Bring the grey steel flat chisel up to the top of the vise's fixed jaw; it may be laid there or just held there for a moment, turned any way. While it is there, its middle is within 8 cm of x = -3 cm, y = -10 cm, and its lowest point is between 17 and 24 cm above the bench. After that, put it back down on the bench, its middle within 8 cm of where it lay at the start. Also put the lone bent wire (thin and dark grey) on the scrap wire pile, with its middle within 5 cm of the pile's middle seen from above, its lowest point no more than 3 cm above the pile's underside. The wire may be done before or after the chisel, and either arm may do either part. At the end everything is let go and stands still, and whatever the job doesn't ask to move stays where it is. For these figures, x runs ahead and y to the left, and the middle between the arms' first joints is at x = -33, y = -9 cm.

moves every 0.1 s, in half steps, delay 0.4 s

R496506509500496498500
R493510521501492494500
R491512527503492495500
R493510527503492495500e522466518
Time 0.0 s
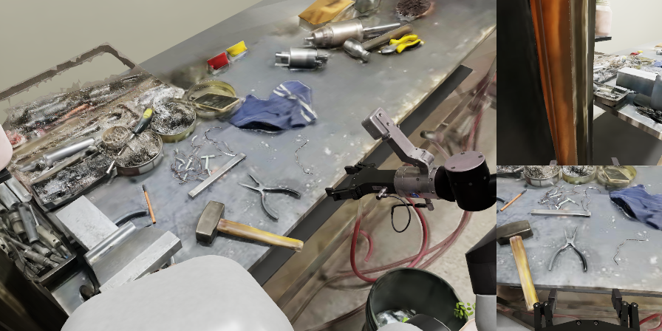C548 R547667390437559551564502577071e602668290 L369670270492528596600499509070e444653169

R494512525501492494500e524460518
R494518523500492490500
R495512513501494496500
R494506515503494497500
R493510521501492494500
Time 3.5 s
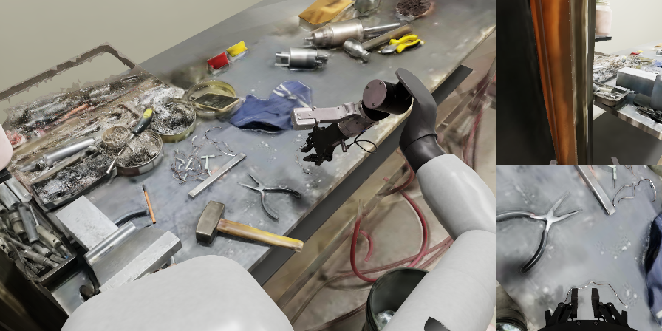C548 R535686427449584519482468593015e592641339 L369670270492528596600499509070e444653169

R495496513507484489500
R498504516506478483500
R495502513505482487500
R495498511507480487500
R500504510508474484500
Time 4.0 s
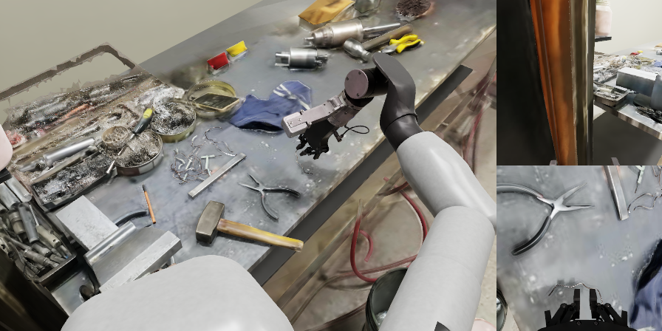C548 R533687431458590514456466583012e584635347 L369670270492528596600499509070e444653169

R496506509507470479500
R498506508510470478500
R498504508509470480500
R497506505509470482500
R497502503505482489500e488476507
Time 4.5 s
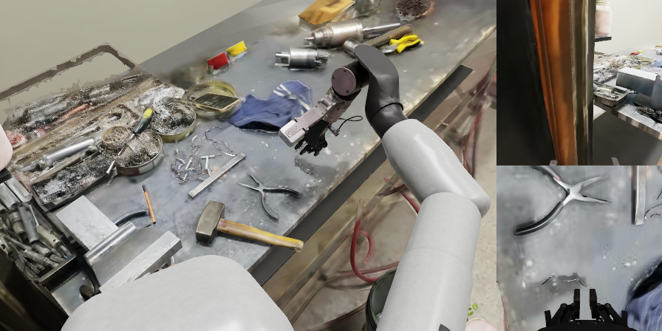C548 R532689434468594512435470570012e578631351 L369670270492528596600499509070e444653169

R497502503505484489500e490474506
R504502507508478484500
R497502505505480487500
R497504503505480487500
R499506506508478484500e491480504
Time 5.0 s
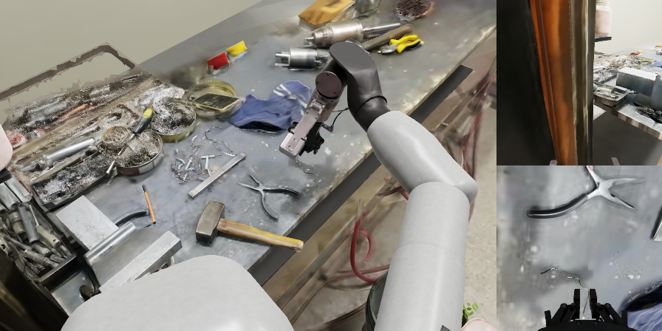C548 R532691435480597512417477550012e573627353 L369670270492528596600499509070e444653169

R497504503505480487500e491476504
R499500504506480485500
R500502506508478484500
R495504503505480487500
R495504503505480489500
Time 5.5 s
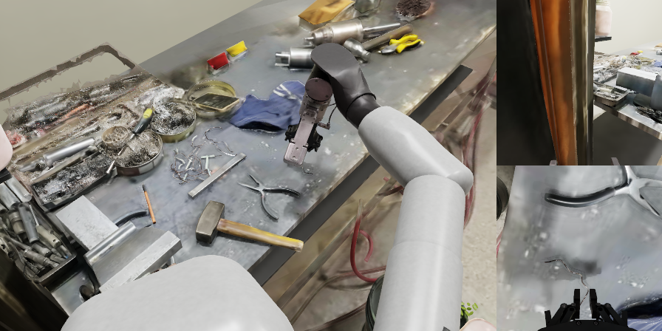C548 R532693436491598515406486533012e570624354 L369670270492528596600499509070e444653169

R497504505508476485500
R496504501504484491500e494482500
R494500499e496482501
R503494503
hold
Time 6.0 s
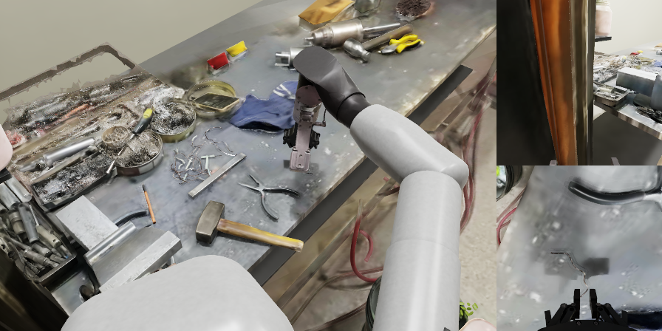C548 R533694437501598520401498514012e568622355 L369670270492528596600499509070e444653169

hold
hold
R498506500
R500514500
R502518499
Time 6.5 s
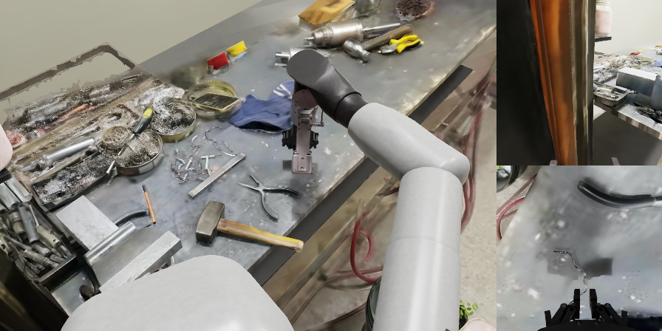C548 R532694437502598521400500509012e568620355 L369670270492528596600499509070e444653169

R503518497
R502516499
R502516499
R502514499
R502514499e496494501
R502514499e496492501
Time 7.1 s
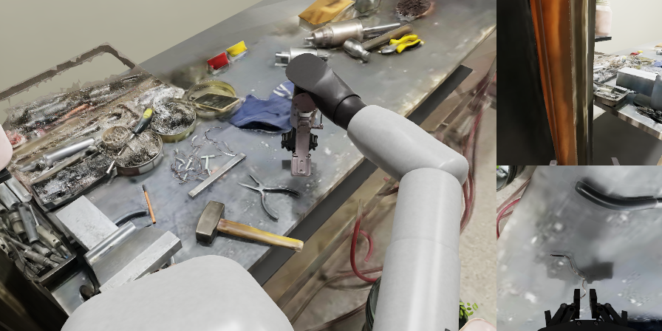C548 R532697437501598521400500509012e568621355 L369670270492528596600499509070e444653169

R504508501
R500506500
R500508500
R502508500
R502510499
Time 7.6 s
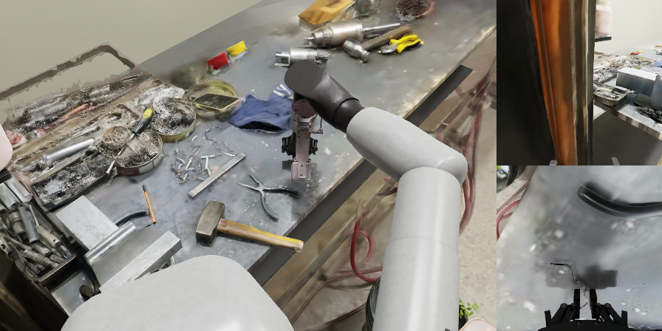C548 R532700437502598521400500509012e567620355 L369670270492528596600499509070e444653169

R502510499
R502512499
R502510499
R502508500500500500495
R502508500500500500495
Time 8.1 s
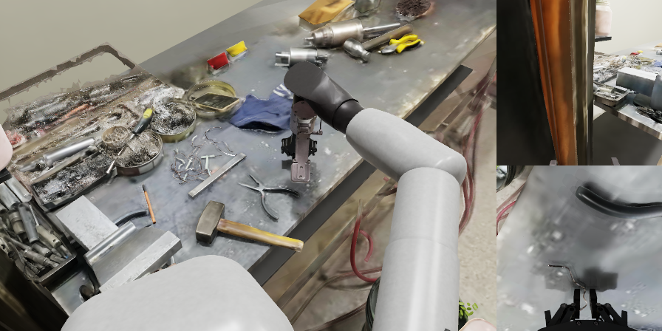C548 R532701437501598521400500509012e567621356 L369670270492528596600499509070e444653169

R502508499499500498494
R500506498499500498495
R500504498
R502504499
R502504499
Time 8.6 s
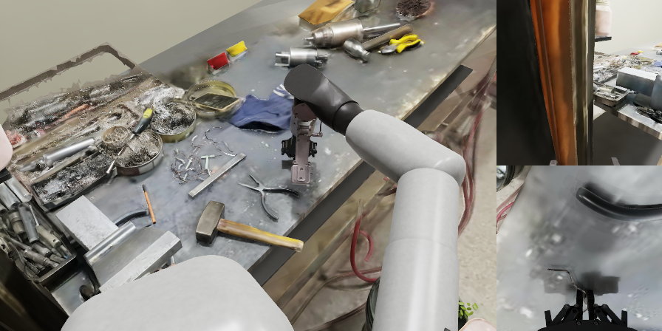C548 R532702437501598521400499509004e567621356 L369670270492528596600499509070e444653169

R500504498500500500504
R500504498
hold
hold
hold
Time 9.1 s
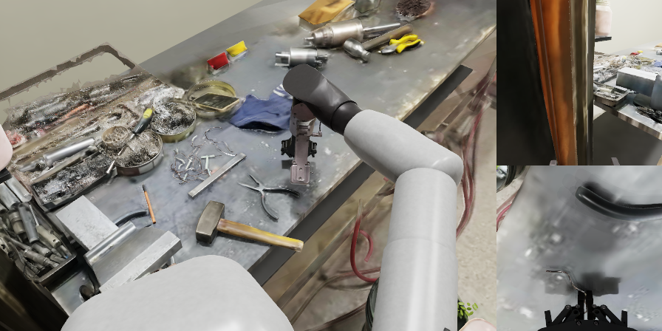C548 R532703437502598521400500509002e566621356 L369670270492528596600499509070e444653169

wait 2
R500490498
R500478498
R500474500
R493468504503504503500
R484468504505508505500
R484472506505508505500
R482478506505510505500
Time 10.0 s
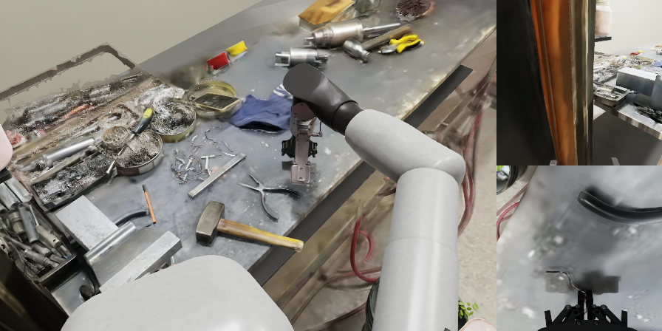C548 R532702436503598520400501509002e567621356 L369670270492528596600499509070e444653169

R476478504507514506500
R470478503509512506500
R468480502507510506500
R470484503507510506500
R472484503507510506500
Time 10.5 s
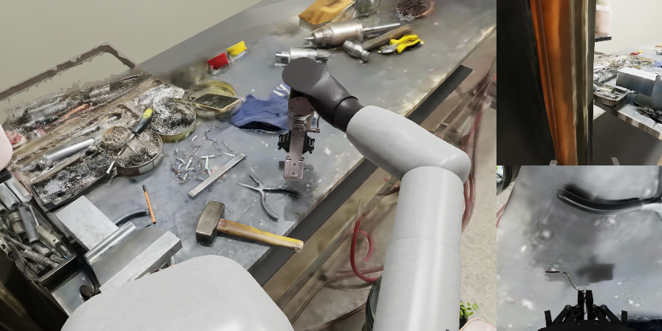C548 R529697437501597523401497517002e568619355 L369670270492528596600499509070e444653169

R471488501505506505500e491484502
R470488503503506505500e487484503
R470488505503506503500
R468490504503506503500
R468492502503506503500
